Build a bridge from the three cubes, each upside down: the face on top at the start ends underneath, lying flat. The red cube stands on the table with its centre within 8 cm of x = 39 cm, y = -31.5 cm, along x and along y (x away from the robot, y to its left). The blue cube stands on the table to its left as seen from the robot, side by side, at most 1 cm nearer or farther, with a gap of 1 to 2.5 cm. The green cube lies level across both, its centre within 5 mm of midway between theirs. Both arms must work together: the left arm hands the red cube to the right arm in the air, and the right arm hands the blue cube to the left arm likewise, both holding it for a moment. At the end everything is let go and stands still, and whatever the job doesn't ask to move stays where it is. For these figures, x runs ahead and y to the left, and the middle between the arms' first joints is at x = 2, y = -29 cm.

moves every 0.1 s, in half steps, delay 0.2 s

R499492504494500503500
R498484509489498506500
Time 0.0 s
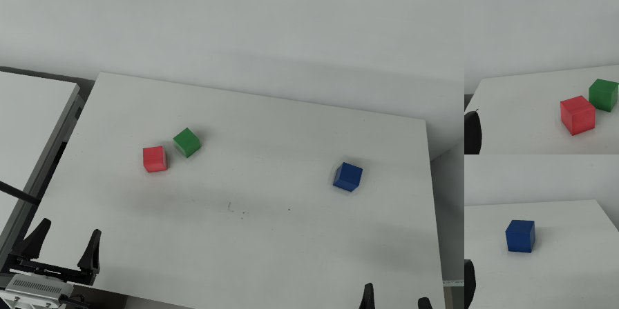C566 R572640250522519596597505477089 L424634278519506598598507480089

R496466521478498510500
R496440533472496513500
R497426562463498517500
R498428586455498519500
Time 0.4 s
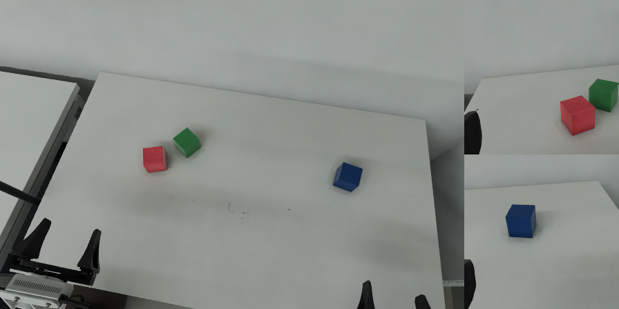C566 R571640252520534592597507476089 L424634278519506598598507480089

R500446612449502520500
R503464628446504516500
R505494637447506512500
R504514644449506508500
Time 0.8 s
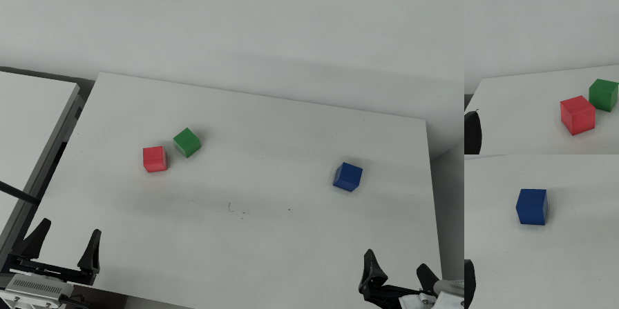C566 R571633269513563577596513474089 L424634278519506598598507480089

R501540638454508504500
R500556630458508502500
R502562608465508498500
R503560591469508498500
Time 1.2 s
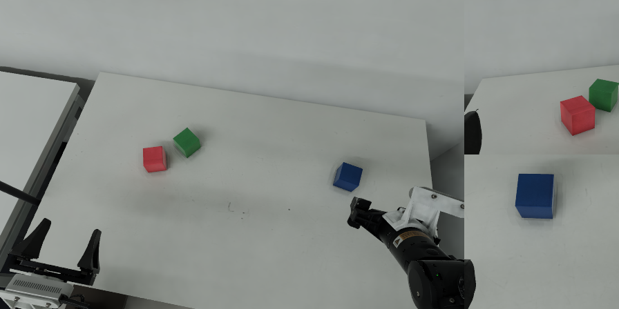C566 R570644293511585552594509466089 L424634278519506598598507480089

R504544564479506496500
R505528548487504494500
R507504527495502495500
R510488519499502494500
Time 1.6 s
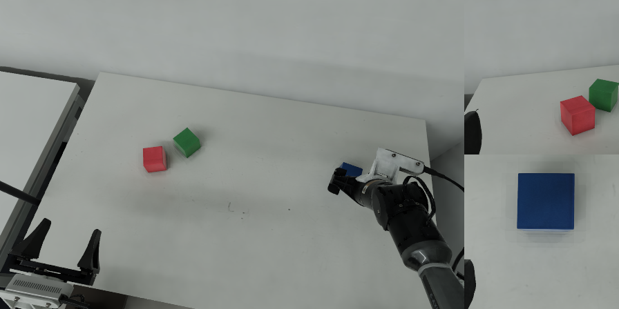C566 R569662307512593535592503462089 L424634278519506598598507480089

R510472510
R510462508505500495500
R509454504507498495500
R507448505507498495500
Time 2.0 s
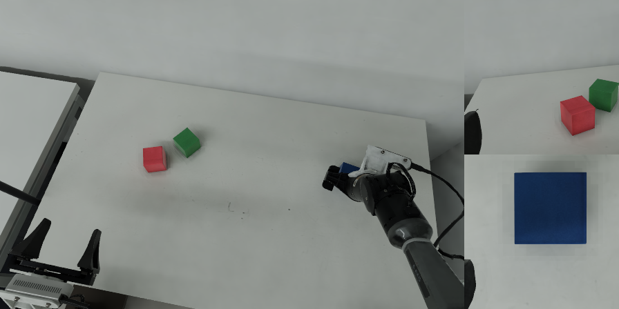C566 R570667308512594531592501460089 L424634278519506598598507480089

R507446505509498494500
R507446503509498494500
R509448502507498495500
R509448502507498495500
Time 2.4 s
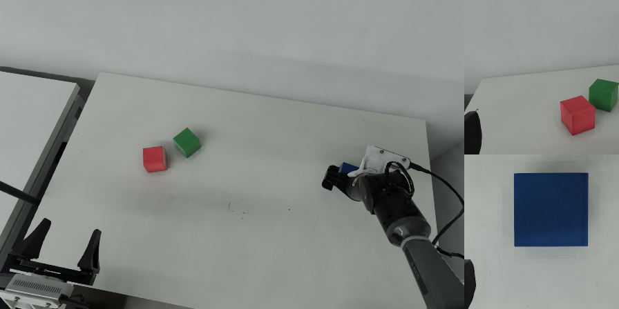C566 R570667308512594531592501460089 L424634278519506598598507480089

R509448502507498495500
R508446501507498495500
R508446501507498495500
R508452499507498495500
R507458497505498495500
R507458497505498495500
R507460497505498495500
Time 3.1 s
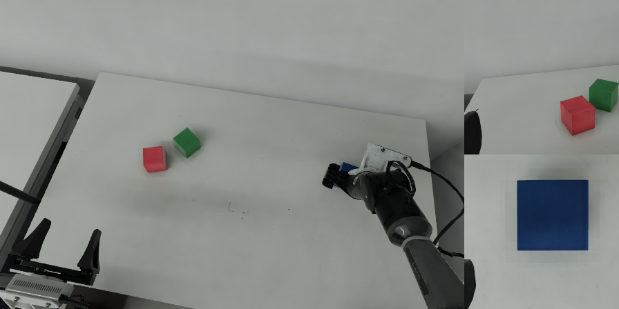C566 R570665309512594533592502461089 L424634278519506598598507480089

R507460497505498495500
R507460497505498495500
R507460497505498495500
R507460497505498495500
R506468497
R504480497
R502490498
R502494500
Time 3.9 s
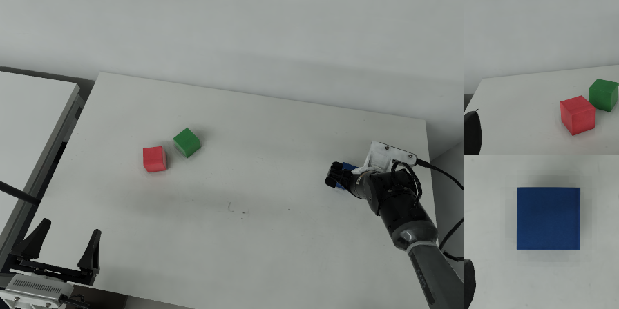C566 R570661309514593535592501461089 L424634278519506598598507480089

R502496500
R500496500
R500496500
R502496500
R506508513
R513520526
R520544541
R526564550
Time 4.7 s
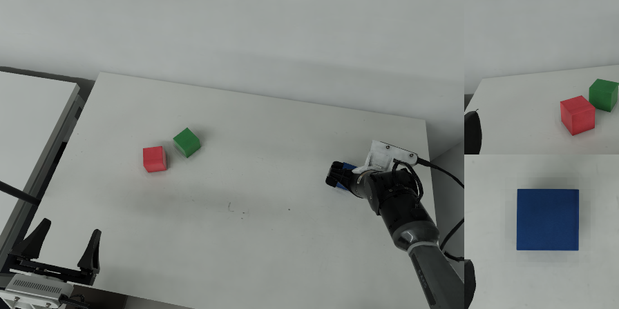C566 R571662310514593535592501462089 L424634278519506598598507480089

R523568547
R520564541
R516546532
R513530524
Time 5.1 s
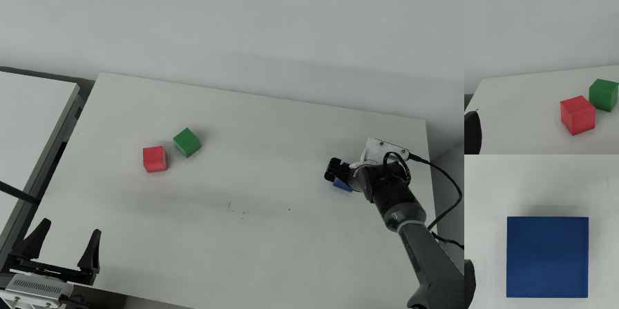C566 R574673316514593533592500462089 L424634278519506598598507480089

R510516519
R507508515
R506500511
R506496509
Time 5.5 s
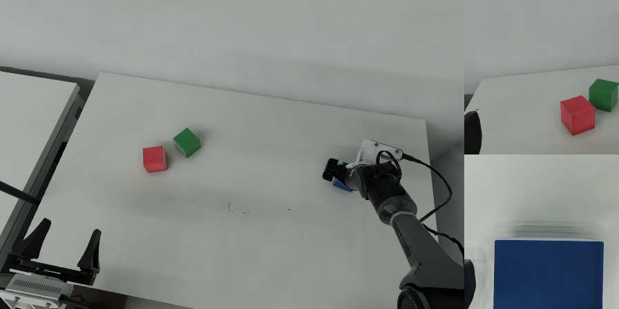C566 R575679318514593533593499463089 L424634278519506598598507480089

R505496507
R505496507
R505496507
R505496507
R505496507
R505496507
R505494507
R505494507
R505496505
R503496504
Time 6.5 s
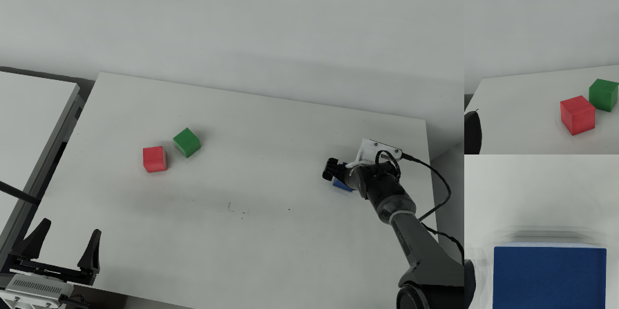C566 R575679319514593534593500462089 L424634278519506598598507480089

R503496504
R503496504
R503496504
R503496504
R503496504
R503498504
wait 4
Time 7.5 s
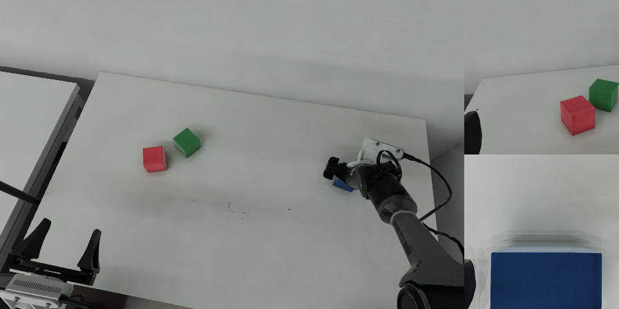C566 R575678319514593534592500462089 L424634278519506598598507480089

R500498500500500500460
R500498500500500500460
R500498500500500500460
R500498500500500500460
R500498500500500500460
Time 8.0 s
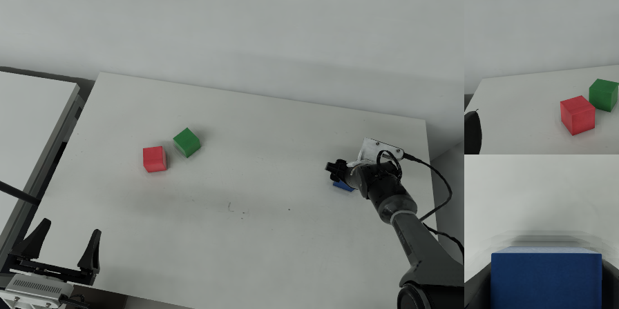C566 R575678319514593535592500462048 L424634278519506598598507480089

R500498500500500500460
R500500500500500500460
hold
hold
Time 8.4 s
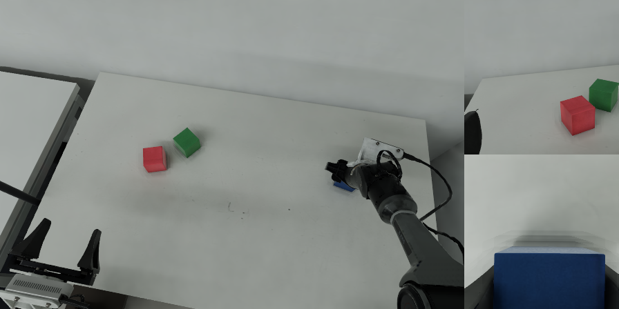C566 R575678319514593535592501462048 L424634278519506598598507480089

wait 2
R500492500 L502496502495502497500
R500482500 L506494501493502495500
R498458500500502502490 L514484501484506489500
R494438499 L523470504478508482500
R473410495503508516490 L539454503471514475500
R449394489505512526490 L551450503468518471500
R415386479508514543490 L565444500466524470500
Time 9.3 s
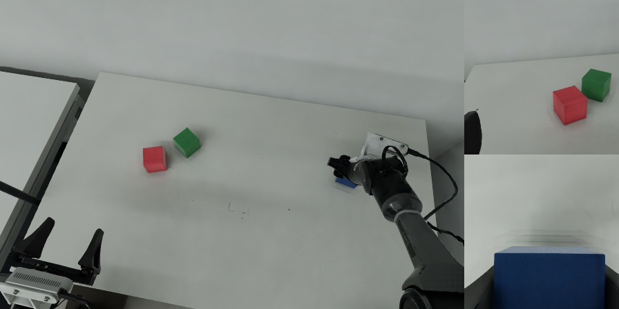C566 R575670321513593536591503459048 L426633278523517596597499477089

R387386472510516553490 L575442498466526468500
R368392468510516563490 L583438497468530469500
R361398465508516566490 L586434494470532469500
R359402461507512570490 L590428491474534468500
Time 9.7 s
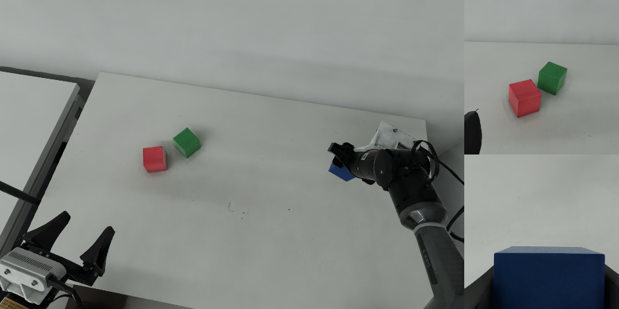C566 R561651318494591541583528451048 L437625279539530587592480465089

R362402459505512570490 L592422489476536468500
R365404452501510573490 L593416487478540470500
R366406448499508573490 L597410484482544469500
R371404441495504574490 L598400478488548468500
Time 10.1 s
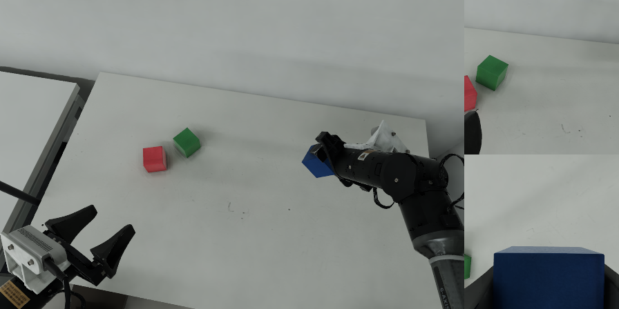C566 R541633313467581549563557447048 L451616279558536574581461456089

R375400438494504576490 L599394473487550464500
R380398435492502577490 L594392468489550463500
R386394432490500577490 L591388465491550463500
R395392428488496578490 L588382459495552462500
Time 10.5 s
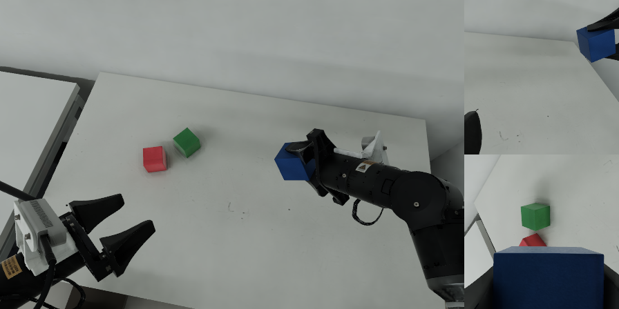C566 R524616304443563552535576446048 L464603279577530557563447443089

R403390425486494580490 L583378454495554460500
R412388421482492581490 L574380450497554460500
R418386420480490579490 L565382445501552461500
R433392425479488575490 L552394441502546465500
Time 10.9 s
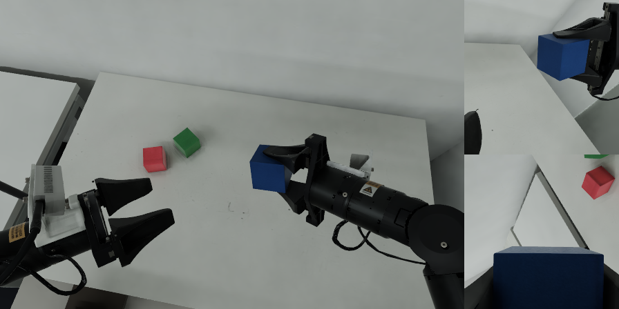C566 R510597292424539552505583444048 L475589280589520540543437435089

R442402429481486571490 L542404441502542467500
R457420443481486561490 L532420441503536471500
R465436454481486552490 L524428443503532475500
R474454470483488542490 L518438442502528479500
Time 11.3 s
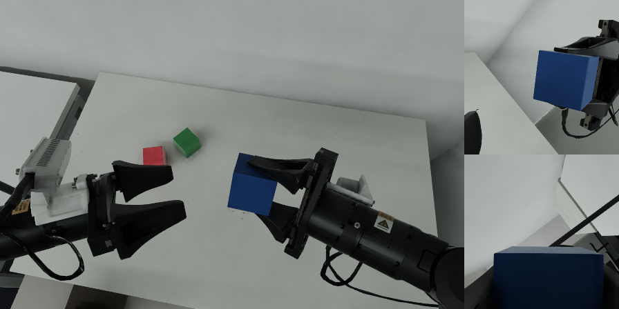C566 R503580280414515548480578440048 L481580280595510529528434431089

R478468480484488534490 L514444443503528481500
R482480489487490527490 L511450441503526481500
R483488495488490523490 L510452443503524483500
R484494499487490519490 L508452444503522483500
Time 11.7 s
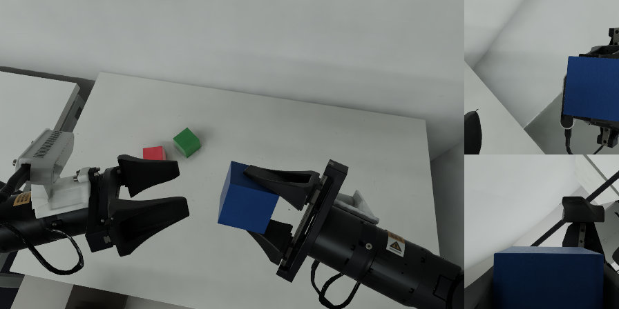C566 R501573276411505546471573438048 L483578280596507526524434429089

R484496501489490516490 L508454444501522484500
R484498503488492514490 L508454444501522484500
R484498503490492514490 L508454446501522484500
R484498503490492514490 L508454444501522484500
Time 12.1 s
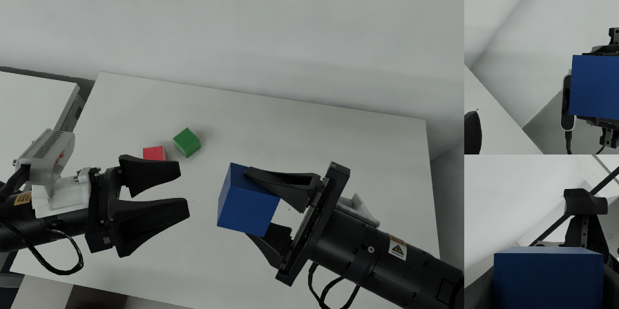C566 R501573275411504546470572437048 L483578280596507526524434429089

R484498503490492514490 L508454444501522484500
R485498505490492514490 L508454446501522484500
R485498505490492514490 L508454446501522484500
R485498505490492514490 L508454444501522484500
R485500505490492514490 L508454444501522484500
R487498505490492514490 L508454444501522484500
R489500506490492512490 L508454444501522484500
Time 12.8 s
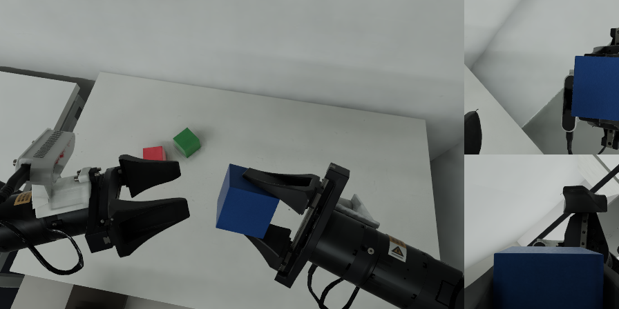C566 R501572275411503546470572437048 L483578280596507526524434429089

R489502506492494510490 L508454444501522484500
R489502506492494510490 L507460450501520486500
R489502506492494510490 L504470458502516489500
R489502506492494510490 L503480473501510494500
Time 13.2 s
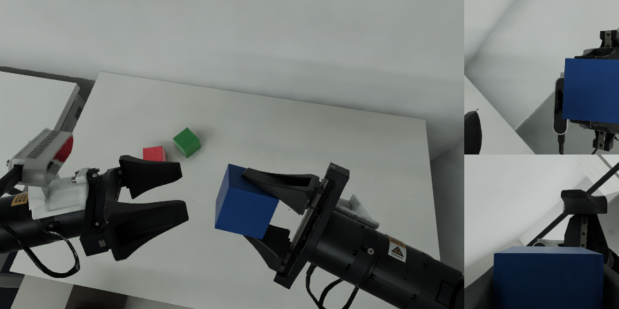C566 R500572275411502545470571437048 L484575277598503522518433428089

R489502506492494512490 L502486479501508496500
R489502506492494510490 L501488484501506496500
R489502508492494510490 L501490484501506496500
R489502508492494510490 L501490484499506496500
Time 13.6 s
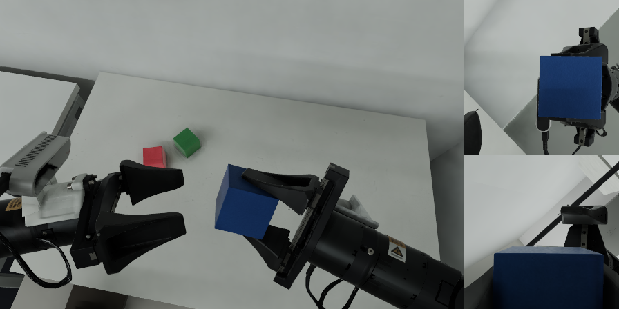C566 R500572275411502545470571436048 L484573276598502519515433428089

R489502506492494510490 L501490484501506496500
R489502506492494510490 L501490484499506496500
R489502508492494510490 L501490484499506496500
R489502508492494510490 L501490484499506496500
R489502508492494510490 L501490484501506496500
R489502506492494510490 L501490484501506496500
R489502506492494510490 L500492488
R491500506494494509490 L500494490
R491500504494494509490 L500494490
R493500503495494507490 L500494490
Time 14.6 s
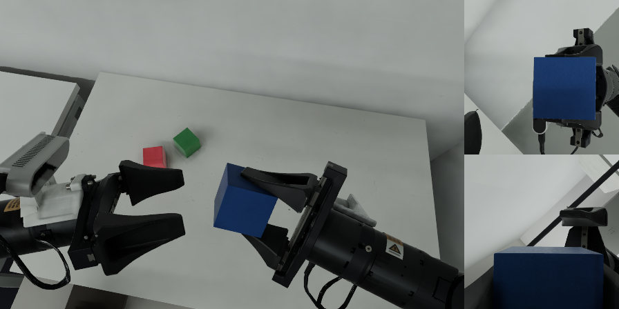C566 R500572275411502545469570436048 L484573275598501519515433428089

R492502501495494507490 L500494490
R492502501495494507490 L500494490
R492502501495494507490 L516492487501506496500
R492502501495494505490 L532488484503508493500
R492502501495494505490 L555488488503508493500
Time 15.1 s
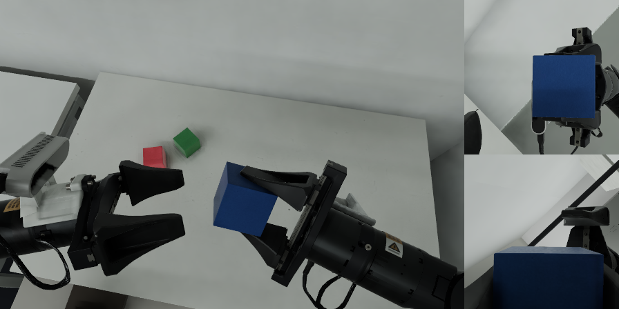C566 R500572275411501545468569435048 L486572273599500516512433427089

R492502501495494505490 L568488504503502493500
R492502501495494505490 L568494516
R492502501495494505490 L563498519
R492502501495494505490 L548498516
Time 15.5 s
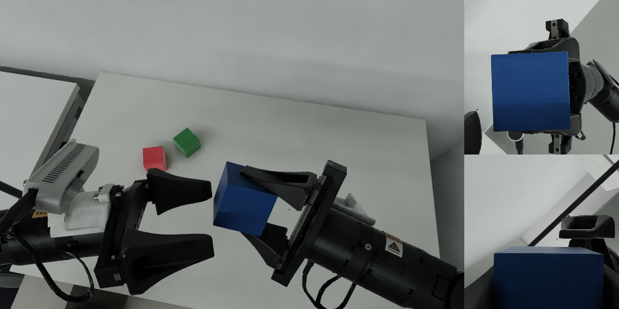C566 R500572275411501545468569435048 L495571271599497511507434425089

R492502501495494505490 L534496510
R494500499497496505490 L520496507
R495496497499496504490 L511494502
R497496496 L504494501
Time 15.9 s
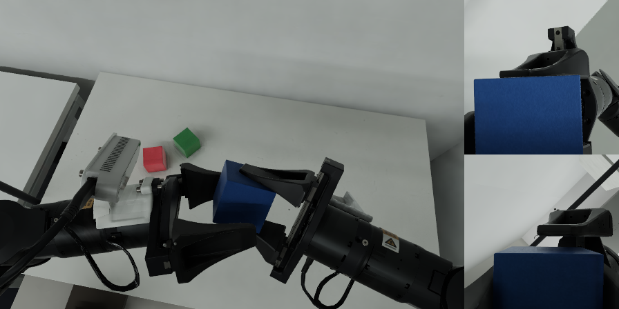C566 R500573276410501544468568434048 L502572273599497513508433426089

R497498496 L502496500
L500496500
L498496498
L498496498
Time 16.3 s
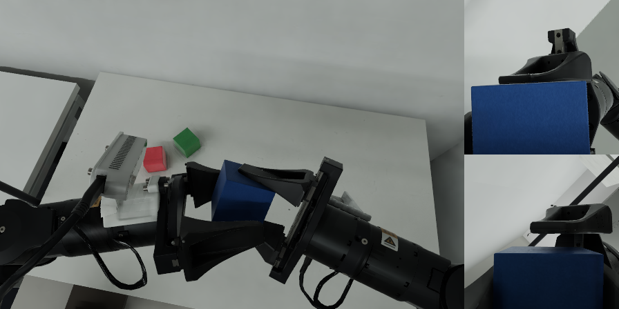C566 R499573276410501544468567433048 L503571273599497513508433426089

L498496498
L498496498
L498496498
L498496498
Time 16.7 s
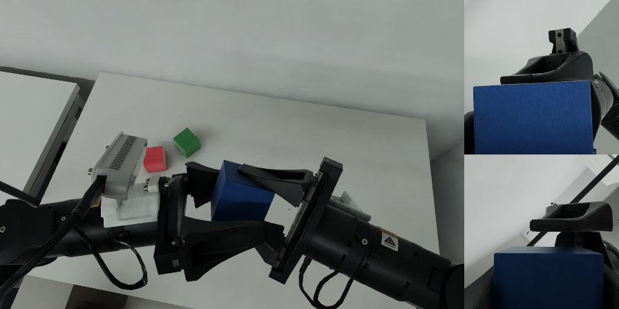C566 R499572276410500543468567433048 L503571273599497513508433426089

L498496498
L498496498
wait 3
L499502504502500502460
L498506509502500502460
L498508509502500500460
L498504502500502500460
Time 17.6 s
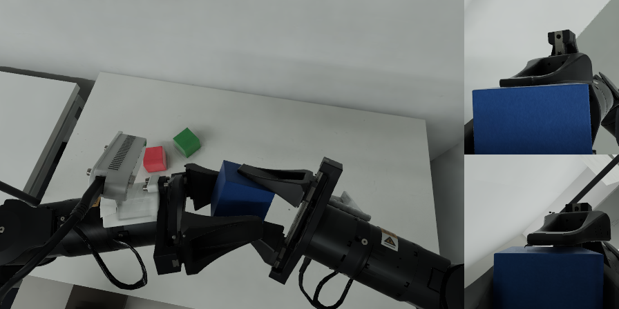C566 R499572276410499543468567433048 L503572275599498514509434426056

R500504502 L499500496500502498460
R500504502 L499500494500504498460
R500504502 L499500496500504500460
R500504502 L499500496
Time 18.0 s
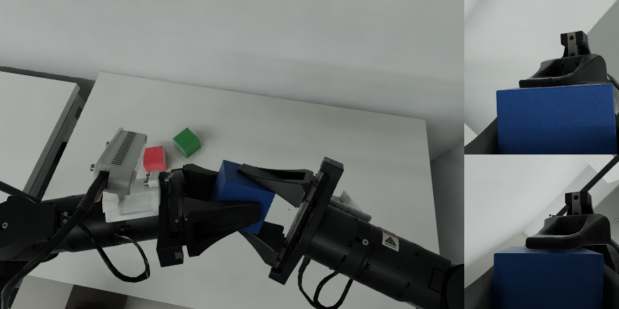C566 R499572276410499543468567434048 L503572275599498515510434425049

R500504502 L499500494
R500504502 L499500494
L499500494
L499500494
L499500494
L499498496
L499498496
L499498496
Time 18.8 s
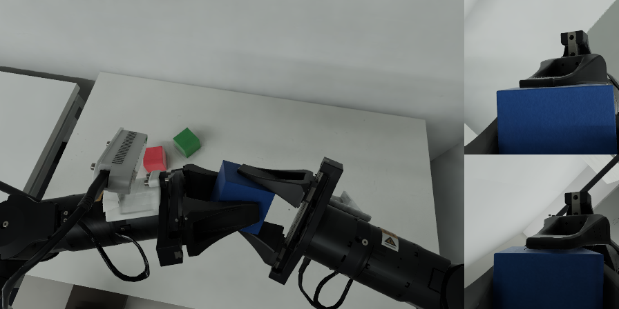C566 R499572276410500543468568434048 L503572275599498514509433426049

L499496496
L499496496
L499496496
L499496496
L501496496
L501498496
L499496496
L499496496
L499498496
L501498496
L501496496
L499496496
R500500500500500500540
R500500500500500500540 L500496498
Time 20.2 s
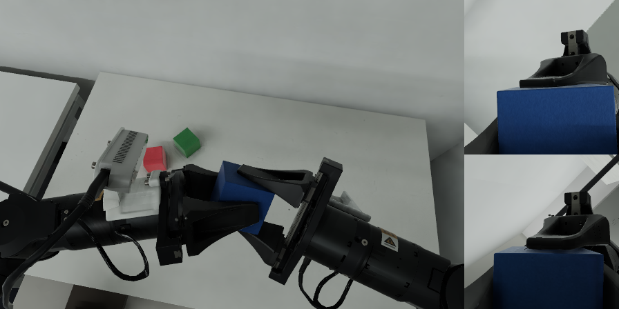C566 R499572276410500543468568434048 L503573275599498514509433426049

R500498500500500500534 L499498496
R501494496502500502514
R501494496
R501494496
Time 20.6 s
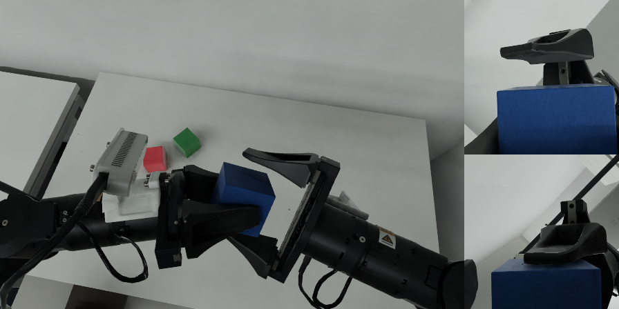C566 R499573276410501543468566432088 L503572275599498513508435425049

R501492496
R501490496
R515490491
R530490484504502501500
R548490473504506501500 L486502503
